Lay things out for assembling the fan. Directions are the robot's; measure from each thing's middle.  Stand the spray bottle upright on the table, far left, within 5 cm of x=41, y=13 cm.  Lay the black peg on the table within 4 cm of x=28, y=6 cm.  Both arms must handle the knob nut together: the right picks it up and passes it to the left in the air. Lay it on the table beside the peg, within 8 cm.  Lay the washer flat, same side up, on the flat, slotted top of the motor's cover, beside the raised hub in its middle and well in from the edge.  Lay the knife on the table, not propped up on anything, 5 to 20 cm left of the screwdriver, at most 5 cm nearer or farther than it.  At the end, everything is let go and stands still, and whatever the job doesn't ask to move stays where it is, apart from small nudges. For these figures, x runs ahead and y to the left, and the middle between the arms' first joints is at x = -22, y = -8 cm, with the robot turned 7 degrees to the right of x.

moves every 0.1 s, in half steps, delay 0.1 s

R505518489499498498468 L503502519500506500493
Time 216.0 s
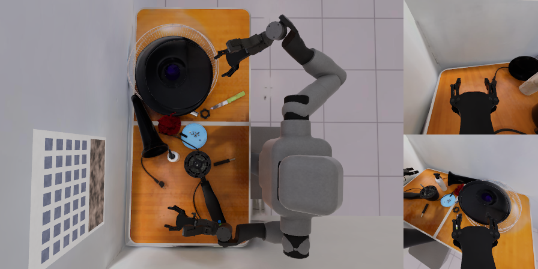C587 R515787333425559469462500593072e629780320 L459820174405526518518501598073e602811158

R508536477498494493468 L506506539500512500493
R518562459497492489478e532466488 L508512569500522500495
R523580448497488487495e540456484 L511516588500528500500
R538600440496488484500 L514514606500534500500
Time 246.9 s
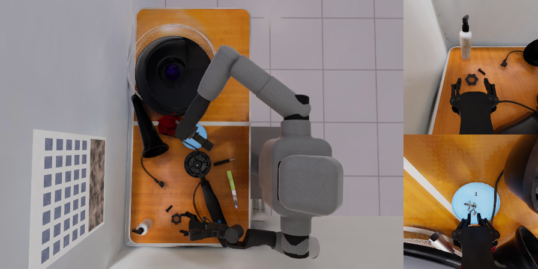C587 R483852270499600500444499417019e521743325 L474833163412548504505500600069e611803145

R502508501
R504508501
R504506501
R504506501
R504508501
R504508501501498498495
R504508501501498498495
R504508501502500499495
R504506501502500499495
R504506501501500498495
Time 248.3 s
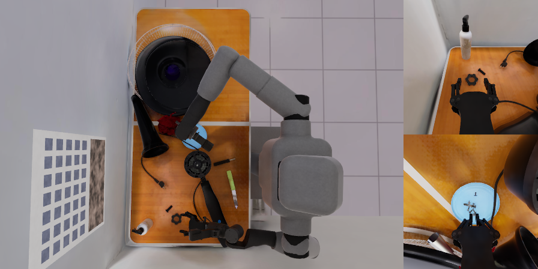C587 R482852270499600500444499417010e521743325 L474833163412548504505500600069e611803145

R503504503501500498508
R504504501
R504504501
R503504503
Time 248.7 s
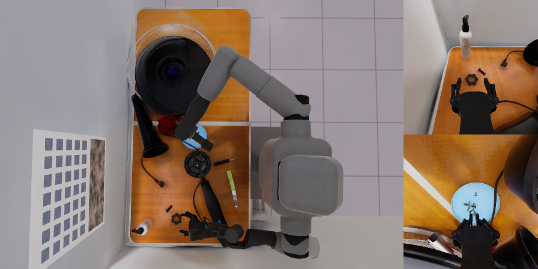C587 R483852270499600499444499417010e521743325 L474833163412548504505500600069e611803145

R503504503
R504504501
R504504501
R503504503
R503504503
R504504501
R504504501
R503504503
R503504503
R504504501
R504488501
R503472503
R501448490500504500500
R500434479499510502500
R501422461499518502500
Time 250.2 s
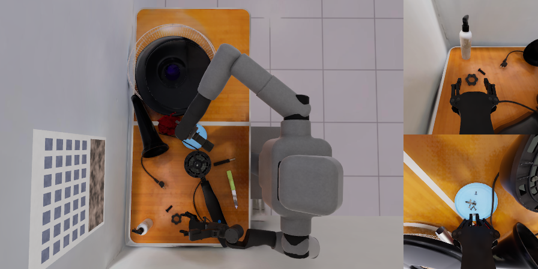C587 R484846269501600500442500419010e522740326 L474833163412548504505500600069e611803145

R504416449499526502500
R504418435499530502500
R507422431499532502500
R513444423499536502500
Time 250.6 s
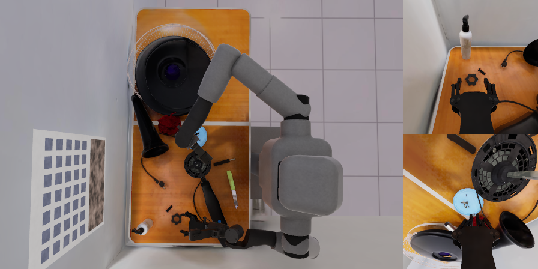C587 R485830259500600500426501433010e520735323 L474833163412548504505500600069e611803145

R520464414499540502500e471478446
R521488425498532499500e473486447
R514500444500524500500
R508504471500514500500
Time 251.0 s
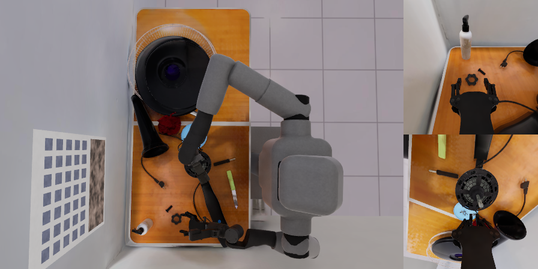C587 R488824245500600500411500454010e516732315 L474833163412548504505500600069e611803145

R504502487
hold
hold
R503512490500494500500
R506522485500490500500
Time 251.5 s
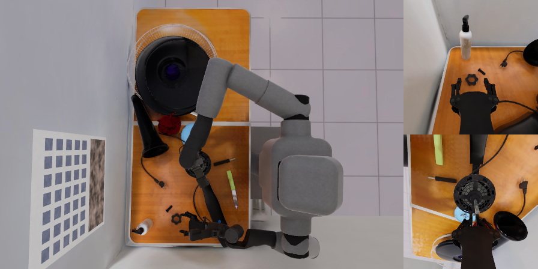C587 R489825242500600500410500457010e515733312 L474833163412548504505500600069e611803145

R508526488500492500500
R504522493500494500500
R501520496e496498486
R501520498e496496486
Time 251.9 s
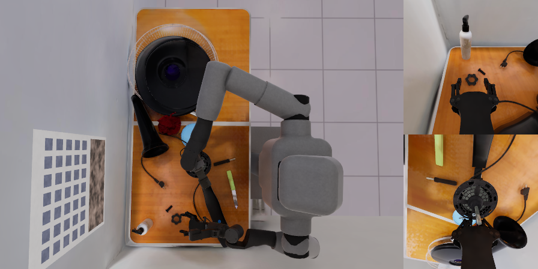C587 R490829240500600499412500453010e514735310 L474833163412548504505500600069e611803145

R498510501
hold
hold
hold
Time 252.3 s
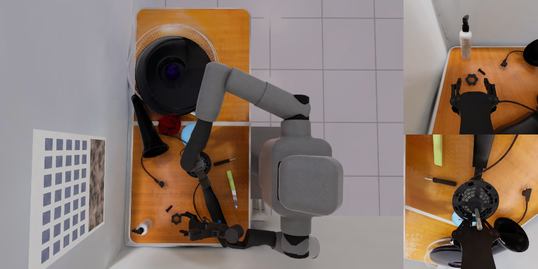C587 R490831240500600500412500453010e513734309 L474833163412548504505500600069e611803145

R500502500502500501514
R500502500502500501510
R502502501500500500506
R504504501
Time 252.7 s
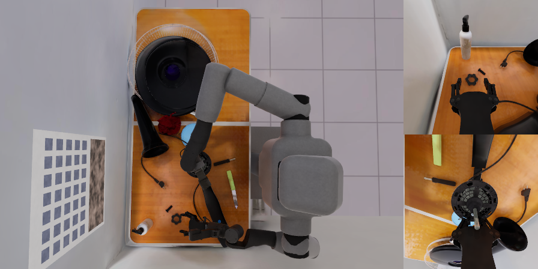C587 R490830239499600500412499453019e513733309 L474833163412548504505500600069e611803145

R504504501
R504504501
R501486504
R500468508
R489450526
R480444540
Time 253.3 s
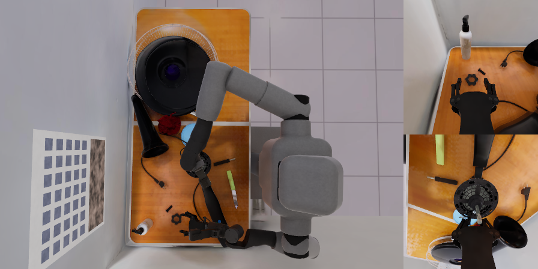C587 R490827241500600500412500452019e514732310 L474833163412548504505500600069e611803145

R478454542
R482464536
R490480520e510474507
R494492507e505480497
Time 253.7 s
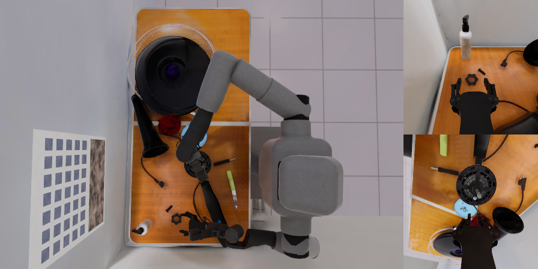C587 R487819249500600499412500453019e518726316 L474833163412548504505500600069e611803145

hold
hold
hold
hold
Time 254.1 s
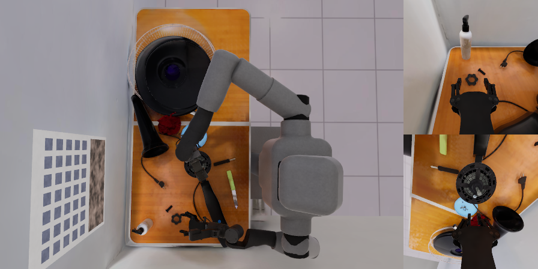C587 R486819249500600500412500453019e518724316 L474833163412548504505500600069e611803145

hold
hold
hold
hold
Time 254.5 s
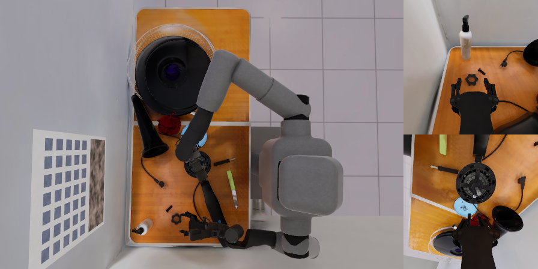C587 R486819249500600500412500453019e518724316 L474833163412548504505500600069e611803145

hold
hold
hold
hold
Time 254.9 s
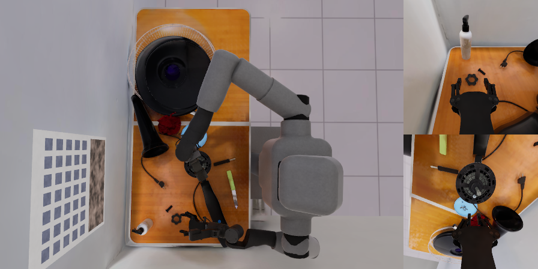C587 R486818249500600500412500453019e518724316 L474833163412548504505500600069e611803145

hold
hold
hold
hold
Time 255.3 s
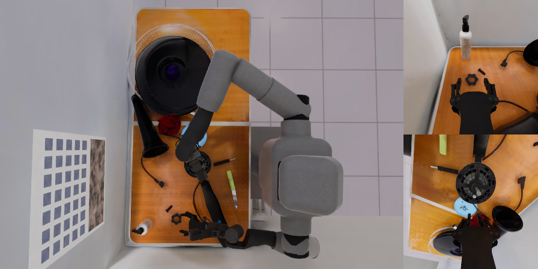C587 R486818249500600500412500453019e518724316 L474833163412548504505500600069e611803145

done
